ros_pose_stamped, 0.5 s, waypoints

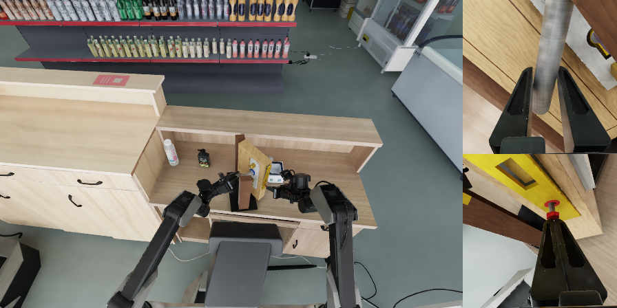R 468 -159 157, 54 70 -46, 51 -71 -48, 0. L 517 -16 193, 54 -82 18, -56 -51 -66, 19. Camera -59 5 1013, 65 1 -76, 1 -100 0
right_pose: {position: {x: 0.4684, y: -0.1595, z: 0.1566}, orientation: {x: -0.842, y: -0.145, z: -0.383, w: 0.353}}
right_gripper: {position: 0.0000}
left_pose: {position: {x: 0.5165, y: -0.0159, z: 0.1928}, orientation: {x: 0.418, y: -0.487, z: 0.761, w: 0.097}}
left_gripper: {position: 0.0188}

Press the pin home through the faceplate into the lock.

right_pose: {position: {x: 0.4790, y: -0.1501, z: 0.1591}, orientation: {x: -0.840, y: -0.147, z: -0.386, w: 0.352}}
left_pose: {position: {x: 0.5128, y: -0.0188, z: 0.1904}, orientation: {x: 0.417, y: -0.491, z: 0.758, w: 0.103}}
left_gripper: {position: 0.0000}
